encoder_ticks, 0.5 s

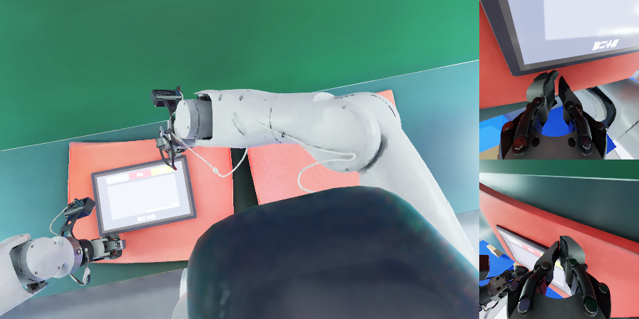R joints -169 105 130 -63 98 16 18, 393 178 33, 2 49 -87, 1 -87 -49, 0. L joints 123 26 -68 -120 -36 -6 -15, 175 326 36, -1 -41 -91, 9 -91 41, 0. Camera 188 27 958, 15 -3 -99, -19 -98 0
125,3241,3523,1334,3168,2231,2248,0,3453,2342,1274,681,1642,1975,1877,0

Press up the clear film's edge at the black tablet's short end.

147,3237,3509,1281,3192,2211,2217,0,3454,2343,1264,699,1640,1966,1862,0
